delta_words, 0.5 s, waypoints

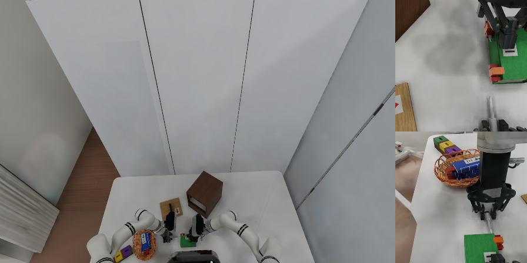R -87 1210 350, -63 77 -1, -3 -1 100, 0. L -198 1257 360, 24 97 1, 4 0 -100, 18. Camera 1271, -2 72 69, 100 3 0

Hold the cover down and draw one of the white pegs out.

R right 7 up 4 near 1 tipright 1 L left 3 up 12 near 1 tipaway 0 close 3
